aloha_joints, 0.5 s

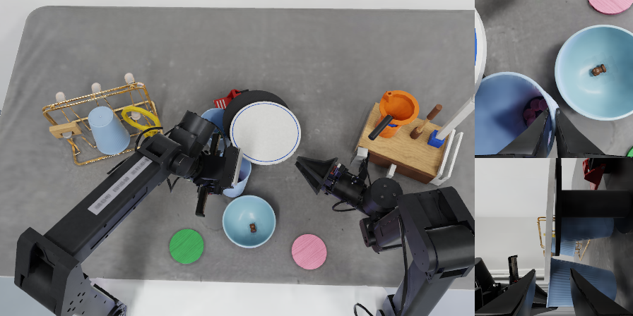R joints 11 108 20 90 -48 91, 327 -109 121, 52 86 0, 0 0 -100, 28. L joints -30 96 75 -51 26 66, 276 48 126, 1 -51 -86, -98 17 -11, 4. Camera -2 2 976, 37 3 -93, 2 -100 -2
[-0.530, 1.671, 1.311, -0.887, 0.447, 1.160, 0.05, 0.195, 1.884, 0.356, 1.574, -0.835, 1.594, 0.31]

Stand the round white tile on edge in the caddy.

[-0.529, 1.664, 1.309, -0.877, 0.452, 1.165, 0.00, 0.195, 1.884, 0.356, 1.574, -0.835, 1.594, 0.30]
